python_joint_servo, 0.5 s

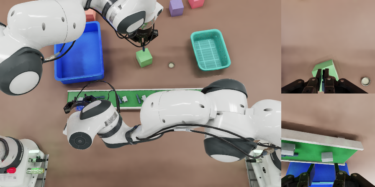R joints 78 61 4 -65 -62 133 -76, 244 286 66, 65 24 -72, -31 95 4, 40. L joints -44 39 -5 -86 8 128 -57, 495 5 114, 5 1 -100, 7 -100 -1, 8. Camera -86 0 1038, 34 2 -94, 0 -100 -2
right.servo_j([1.361, 1.061, 0.064, -1.126, -1.083, 2.318, -1.323])
right.gripper.move(0.040)
left.servo_j([-0.771, 0.687, -0.089, -1.509, 0.138, 2.234, -0.988])
left.gripper.move(0.008)

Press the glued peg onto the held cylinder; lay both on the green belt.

right.servo_j([1.166, 0.615, 0.048, -1.802, -1.042, 2.591, -0.833])
right.gripper.move(0.039)
left.servo_j([-0.817, 0.343, 0.004, -2.078, 0.059, 2.425, -1.580])
left.gripper.move(0.000)
